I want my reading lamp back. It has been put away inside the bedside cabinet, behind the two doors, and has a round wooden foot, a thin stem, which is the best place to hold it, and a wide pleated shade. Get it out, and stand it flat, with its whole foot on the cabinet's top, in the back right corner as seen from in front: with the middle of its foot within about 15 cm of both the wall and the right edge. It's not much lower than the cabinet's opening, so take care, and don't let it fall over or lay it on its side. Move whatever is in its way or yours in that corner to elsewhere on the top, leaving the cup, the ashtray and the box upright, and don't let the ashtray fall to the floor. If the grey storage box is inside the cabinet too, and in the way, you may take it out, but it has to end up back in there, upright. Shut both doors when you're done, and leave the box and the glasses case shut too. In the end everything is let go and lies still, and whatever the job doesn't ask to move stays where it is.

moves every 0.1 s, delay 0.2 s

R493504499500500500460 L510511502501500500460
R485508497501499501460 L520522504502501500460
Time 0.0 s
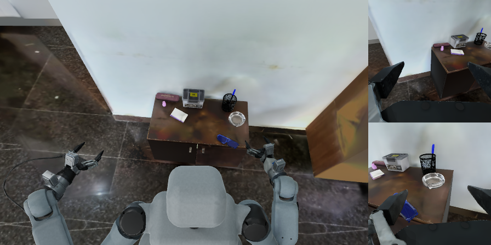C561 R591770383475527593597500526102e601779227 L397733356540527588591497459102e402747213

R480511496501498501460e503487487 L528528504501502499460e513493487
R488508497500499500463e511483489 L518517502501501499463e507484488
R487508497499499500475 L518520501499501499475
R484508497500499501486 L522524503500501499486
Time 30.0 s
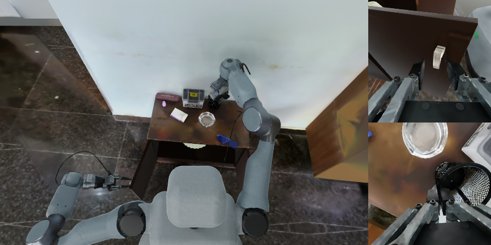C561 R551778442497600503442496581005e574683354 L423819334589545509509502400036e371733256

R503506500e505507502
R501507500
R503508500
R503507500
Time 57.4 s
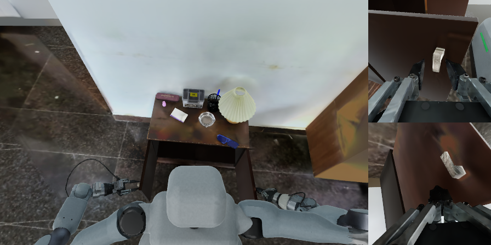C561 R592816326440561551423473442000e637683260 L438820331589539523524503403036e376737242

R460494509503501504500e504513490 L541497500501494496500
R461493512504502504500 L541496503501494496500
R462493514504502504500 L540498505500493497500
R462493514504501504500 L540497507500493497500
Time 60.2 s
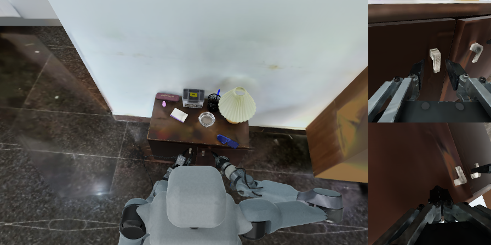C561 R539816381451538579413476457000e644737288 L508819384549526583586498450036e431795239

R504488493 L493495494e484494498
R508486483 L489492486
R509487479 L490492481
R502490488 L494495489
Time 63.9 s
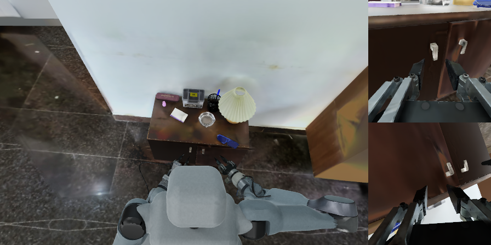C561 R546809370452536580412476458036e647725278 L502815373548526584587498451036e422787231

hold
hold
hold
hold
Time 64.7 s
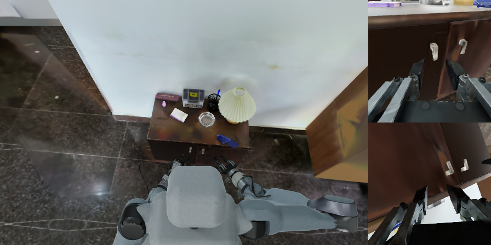C561 R546808370452536580413476458036e647725278 L501815373548526584587498451036e422787231

hold
hold
hold
hold
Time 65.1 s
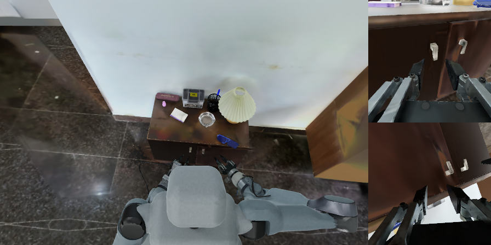C561 R546808370452536580413476458036e647725278 L501815373548526584587498451036e422787231

hold
hold
hold
hold
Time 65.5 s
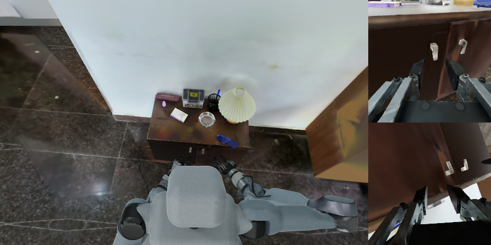C561 R546808370452536580413476458036e647725278 L501815373548526584587498451036e422787231

done
